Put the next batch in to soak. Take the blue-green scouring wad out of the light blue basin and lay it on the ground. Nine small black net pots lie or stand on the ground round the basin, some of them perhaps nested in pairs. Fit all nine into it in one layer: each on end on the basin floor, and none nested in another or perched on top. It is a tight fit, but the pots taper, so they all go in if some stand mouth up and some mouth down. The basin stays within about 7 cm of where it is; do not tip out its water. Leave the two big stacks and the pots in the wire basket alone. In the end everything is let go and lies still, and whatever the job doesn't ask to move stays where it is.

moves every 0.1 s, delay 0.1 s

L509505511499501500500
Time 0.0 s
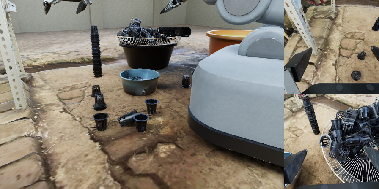C523 R525514572424560525531499595102e666467518 L430510431443556561573501568101e539469324

L519510522498502499500
L530521536496505497500e475491495
L534530542494507497500e461488495
L537536543491510496500
L537537543491511495500
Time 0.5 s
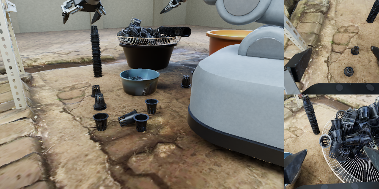C523 R525514572424560525531499595102e666467518 L442521445449563559577504563101e529468325

L533535542490511497489e456514519
L533537540489510497489e445508523
L533538540488511497492
L533538540487512498500
L531538539487512499500e422491549
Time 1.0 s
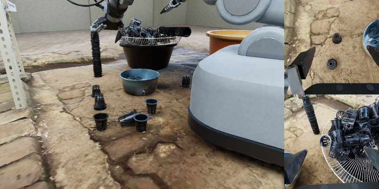C523 R525514572424560525531499595102e666467518 L460540465464577553588509547091e504473337

L531539538486512499500e428493560
L530540539486511500500
L529539539488511501500
L528539536489509502500
L526539535489508502500e477506576
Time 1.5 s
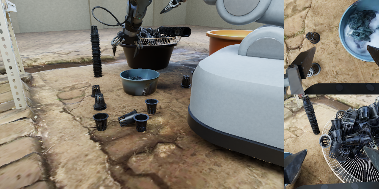C523 R525514572424560525531499595102e666467518 L477560485474588541595515527091e476473369

L527539535490507501500e487508573
L522537534492506503500
L518531526495503502500
L514525518e503504537
L505514507e498497521
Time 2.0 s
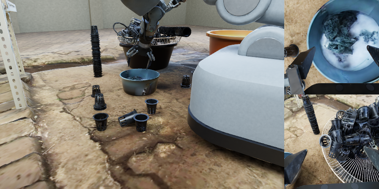C523 R525514572424560525531499595102e666467518 L492577502476592532597519516091e473479399

L498504502
L497501500
hold
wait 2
L493511504500500497500
L487522508501500494500
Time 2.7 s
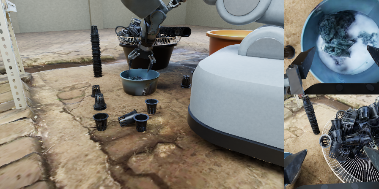C523 R525514572424560525531499595102e666467518 L492580504477592531597519515091e473478404

L483530509500500496500e495491518
L487534509500500498500e498494525
L490535510
L488536507
L493526505
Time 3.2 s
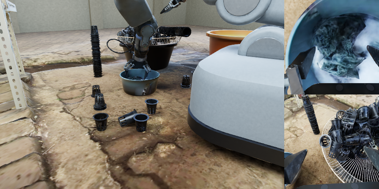C523 R525514572424560525531499595102e666467518 L487595510483593533598513515091e473477412

L495518501e504500515
L498509500e500497510
L498502500
hold
hold
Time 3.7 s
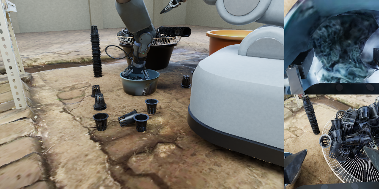C523 R525514572424560525531499595102e666467518 L486601511482593532598514515091e475478417

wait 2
L501500500500500500495
L500500500500500500495
L500499500499500500492
L500499500500500500492
L499499501500500500492e496493506
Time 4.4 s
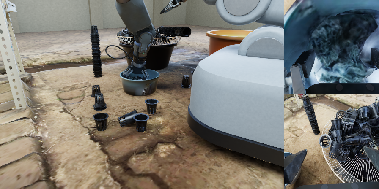C523 R525514572424560525531499595102e666467518 L486601511482593532598513515084e475477417

L500499499500500500492e495492507
L499498500500500501492
L500499499500500500492
L501486499500500499492
L500472499500500500495
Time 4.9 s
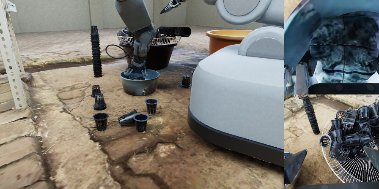C523 R525514572424560525531499595102e666467518 L486600511482593532598514515076e473475418

L499457502500500500495
L503450502500500499506
L501455494e480469492
L501464485e480468489
L497472462500498500500
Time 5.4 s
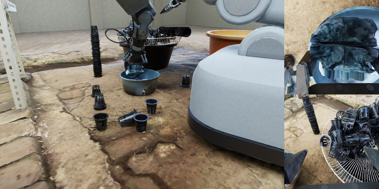C523 R525514572424560525531499595102e666467518 L485580509482593532598513516076e465465412

L496474446500496500500
L498482436500496499500
L500486436500497499500e491474450
L499500434499496499500e497479453
L498509435499496499500
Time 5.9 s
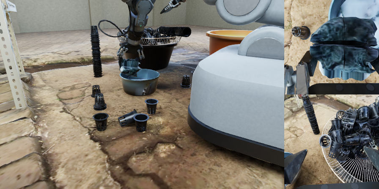C523 R525514572424560525531499595102e666467518 L480570481479593531596515522076e460455390

L500530442499495498500
L502545451499495498500
L501556465498496498500
L499560477498497499500e513530503
L499547490e512528506
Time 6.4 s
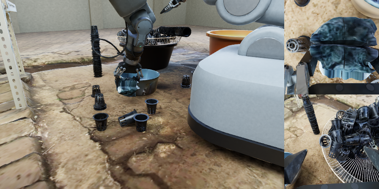C523 R525514572424560525531499595102e666467518 L479588460478593531595513527076e463457377

L500535492
L499516498
L499506497
hold
hold
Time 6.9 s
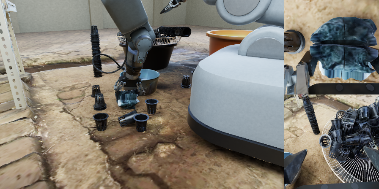C523 R525514572424560525531499595102e666467518 L478600458478593530595514528076e466465378

hold
hold
hold
hold
hold
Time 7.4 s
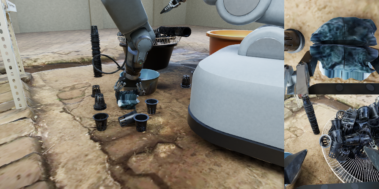C523 R525514572424560525531499595102e666467518 L478600458478593529595513529076e466465379

hold
R508497485499501498500 L500499500500500500522
R516494471498501495500 L500499500500500500522
R523499452496502489500e518461507 L501499500500500500516
R529506444494503483500e515433537 L501499500500500500505
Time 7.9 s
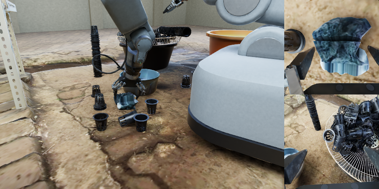C523 R530513564429565526534500594102e668464517 L478600458478593529595513529095e466464378

R530520437492502478500 L501485500
R529528440492503476500 L500471499
R527536445491503477465e456466572 L497465501
R523540451491503479465e443479570 L496467502500499499500
R523548460493504482474 L476473498499495496468e499481480
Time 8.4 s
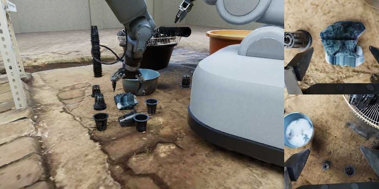C523 R544527536461590517542501591083e662443542 L478589457478593529595513529097e464459374

R523557462493505484492e477562496 L456478495499492493468e499478479
R516564462494505491500e488558483 L439485493499489493477
R511563471498505498500 L436490492499488492494
R513566479499506499500 L446495492499491495500
R514569481498505498500e496529482 L455497493500495499500
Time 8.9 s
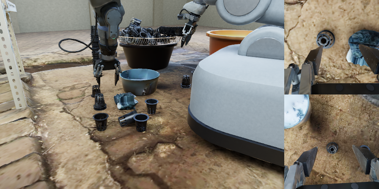C523 R552555521476596514550500586067e652462542 L457582454488596524591500543066e463449368

R510561490499504498500e491521491 L480500496
R506551496 L490500497
R503534499 Le495492506
R503522500 Le494491508
R500510501
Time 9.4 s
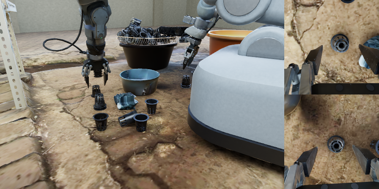C523 R555580516478597514554500584067e650472536 L449581453488596524589500545066e462447369

R500504500e496500503
Re497499504
hold
hold
hold
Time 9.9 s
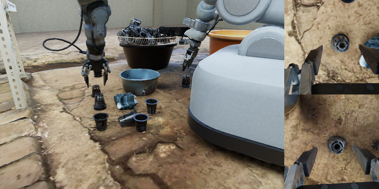C523 R555581516478597514554500584067e649473536 L449581453488597523589500545066e461446369

hold
hold
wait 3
L503507500
L506513500
L506519498
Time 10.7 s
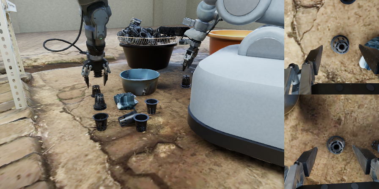C523 R555581516478597514554500584067e649473536 L449583454488596524589500545066e461446370

L502520498
L500520498
L500519498
L500515498
L500510498
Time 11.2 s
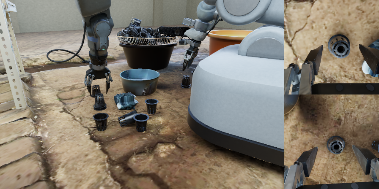C523 R555581516478597514554500584067e649473536 L450592454488596524589500545066e461451374

L500505498
L500502498
Le498498503
hold
hold
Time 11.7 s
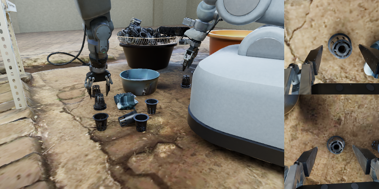C523 R555581516478597514554500584067e649473536 L450594453488596524589500545066e461452376

hold
hold
hold
L500500500500500500460
L500499500500500500460
L500499501500500500471
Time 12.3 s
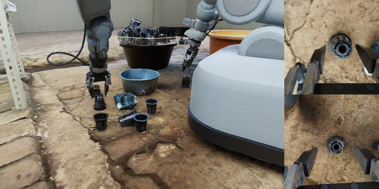C523 R555581516478597514554500584067e649473536 L450593453488596524589500545046e461451376

L501499500500500500489
L501484500500500500492
L500469500500500500492
L502461506500500500492
L507461511
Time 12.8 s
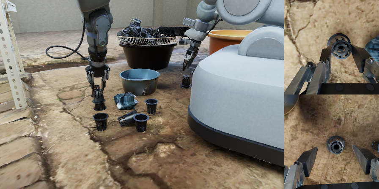C523 R555581516478597514554500584067e649473536 L450586453488597523589500545034e460448374

L522465529
L533469541
L544476553
L543483553
L543490553
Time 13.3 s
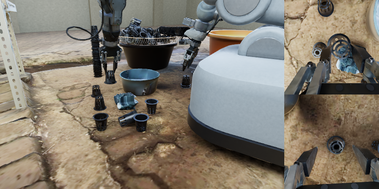C523 R555581516478597514554500584067e649473536 L464571470488597522589500546034e459447380

L543495552
L542501551
L541506550
L535517544
L530525539
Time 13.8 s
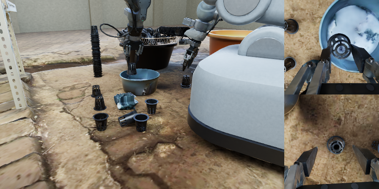C523 R555581516478597514554500584067e649473536 L486571496489597523589500545034e460457404

L516528521
L506525509
L498515500
L499506499
hold
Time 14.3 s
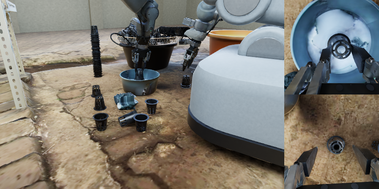C523 R555581516478597514554500584067e649473536 L493581505489597523589500545034e466465416

hold
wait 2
R503506501 L501508500
R506513502 L501515499
R506518501 L501520498
R504520500 L500520498
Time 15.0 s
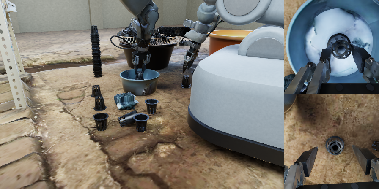C523 R556585517478597514554500584067e649473536 L493585505489597524589500545034e467467416

R501520498 L499519499
R499519500 L499519498
R499514499e493505501 L499515499e507511498
R499509499e494503503 L499511498e506510497
R500504500 L500505499
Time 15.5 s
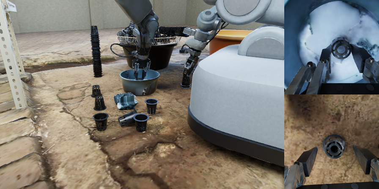C523 R556593517479597514554500584067e647476535 L493593505488597523589500545034e470471417

L499502500
hold
hold
hold
hold
R499499500500501500460 L500499500500500500514
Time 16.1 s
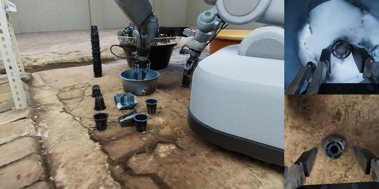C523 R557594517479597514554500584067e647476535 L493594505488597523589500545034e470472417

R500499500500501500460 L500499500500500500510
R499499499500500500471 L500484499500500500507
R499499498500500500490 L499469499
R500484499500500500492 L489463490500496500500
R500469499500500500492 L481465478500493499500
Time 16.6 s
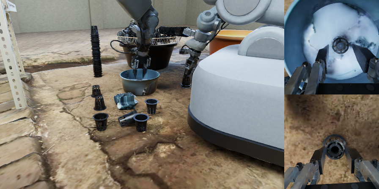C523 R557593517479597514555500584035e647476535 L492587503488597522589500546043e468469414

R494462500500500500492 L469476463499490499500
R488462498 L463485455499487499500
R467465498e485508507 L460494450498484499522e497495448
R448468500e469524504 L460499450498483499522e502498449
R434475499 L462504450498483498515
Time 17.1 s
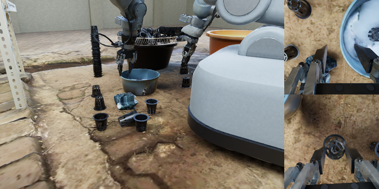C523 R549576517481597514555499583035e643475539 L474578482486597517576500565056e463462393

R432483499 L461507449498483498500
R433491500e442531499 L460508451499485498500
R433494502e437522504 L460510451499487498500e509496463
R434501504 L468509461499492499500e508499472
R434507502 L476508470499495500500
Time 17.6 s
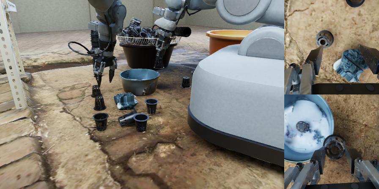C523 R515569516479597514555500584035e617491537 L455582458486598511557499582065e465459374

R444519502 L488504485
R453526502e450500503 L495501493
R475528503e466492511
R488525506
R498516503
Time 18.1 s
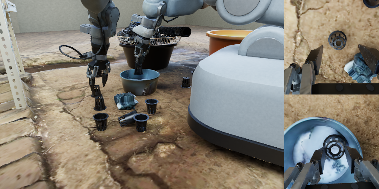C523 R492579516478597514555500584035e593495536 L450584453485598510555500584065e466459370

R500505500e497497503
Re498497505
hold
hold
hold
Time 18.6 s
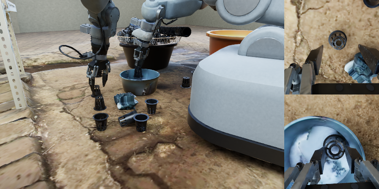C523 R491581516479597514555500584035e591494537 L450584452485598510555500584065e466459370

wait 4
R499508500 L499508500
R497515500 L499516499
R497520499e490495506 L499520498
R498520499e489493508 L500520498
R500519503 L499520499
R502520503 L499519500
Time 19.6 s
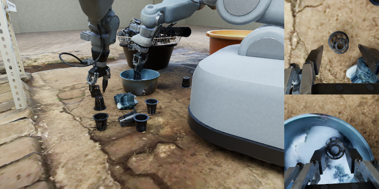C523 R490589516479597514555500584035e588493538 L450591452486598510555499584065e466462372

R500515499 L499514499
R501512499e494496504 L499509499
R501507499e495495505 L500505500
L500502500
L500501501
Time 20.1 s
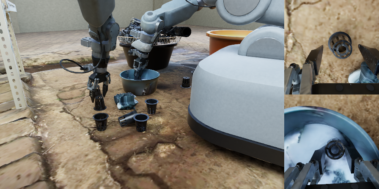C523 R490595516479597514555500584035e586492538 L450596452485598510554500584065e467464375

hold
hold
R500499500500500500514 L500501501500500500461
R500499500500500500510 L500500500500500500461
R500484500500500500506 L500499500500500500472
R500470500e502489514 L500499500500500500490
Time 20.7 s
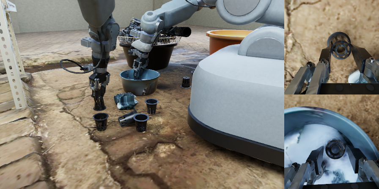C523 R491594517480597514555499583044e587491540 L450596452485598510554500584035e467464374

R512464499499496501500e513483523 L502483501500501500492
R528466499499492501500 L503466502500502500492
R550477497499488499500 L511453513501506500492
R561485494498485498500 L521448523501509500490
R568494493498482497522 L533453532501512500490
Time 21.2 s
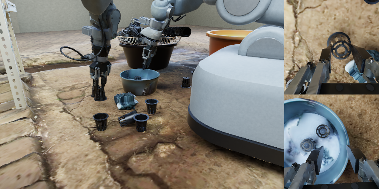C523 R505580518479597511545500589044e599482550 L453583454486599509559501581035e465459372

R568497494499481497522e540461525 L538460536501513500490
R569501494499482496515e535459522 L544469539501514499490
R568504496499482496500 L545475541501515499490
R564507496499485497500 L546484541501515500490
R563510496499489497500 L547491541501515500490
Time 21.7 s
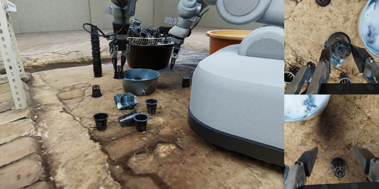C523 R539580518481598504515499599065e619464560 L473566472489599513576500565035e463458381

R548510495499493498500 L546505539500513500490
R534509496499497499500 L542514537500512500490
R516504496 L532528525499509500490
R507501498e495495504 L521536516499506500490
R500500498e491496505 L509533506499503500490
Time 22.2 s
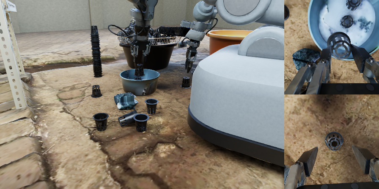C523 R557584517483598501506500600065e628456561 L494572490492598516588499547035e464466400

L503524501e501500514
L499512499e497495509
L497503500
L498500500
hold
